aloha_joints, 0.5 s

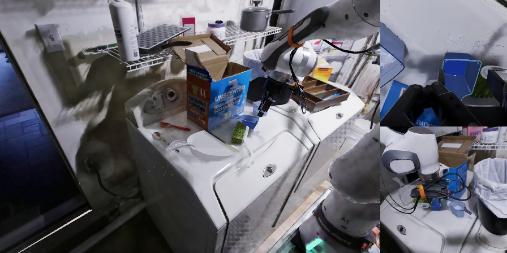R joints -18 -3 -11 -137 16 137 -76, 451 -206 90, 13 15 -98, -59 80 5, 60. Camera 17 517 567, 65 -48 -59, -58 -81 1
[-0.308, -0.050, -0.193, -2.399, 0.284, 2.386, -1.321, 0.67]

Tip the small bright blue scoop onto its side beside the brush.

[-0.286, -0.032, -0.141, -2.386, 0.086, 2.412, -1.029, 0.84]
